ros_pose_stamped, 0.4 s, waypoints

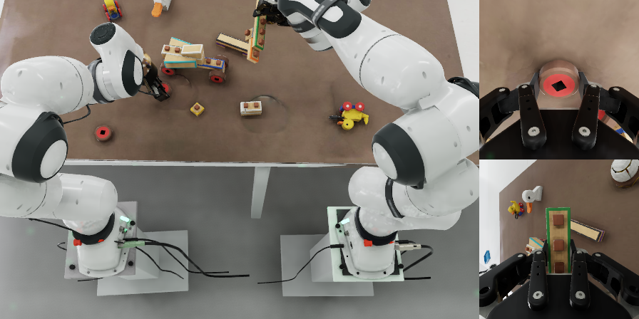R 534 -74 210, 39 63 -67, 0 -73 -68, 32. L 407 230 14, 12 -24 -96, 90 44 1, 52. Camera -275 -21 1153, 36 0 -93, 1 -100 0
right_pose: {position: {x: 0.5338, y: -0.0744, z: 0.2097}, orientation: {x: -0.912, y: 0.074, z: -0.183, w: 0.360}}
right_gripper: {position: 0.0320}
left_pose: {position: {x: 0.4066, y: 0.2300, z: 0.0138}, orientation: {x: 0.525, y: 0.840, z: -0.070, w: 0.117}}
left_gripper: {position: 0.0519}

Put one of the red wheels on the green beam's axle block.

right_pose: {position: {x: 0.5315, y: -0.0764, z: 0.2091}, orientation: {x: -0.906, y: 0.083, z: -0.189, w: 0.369}}
right_gripper: {position: 0.0004}
left_pose: {position: {x: 0.4069, y: 0.2309, z: 0.0223}, orientation: {x: 0.525, y: 0.840, z: -0.070, w: 0.117}}
left_gripper: {position: 0.0117}
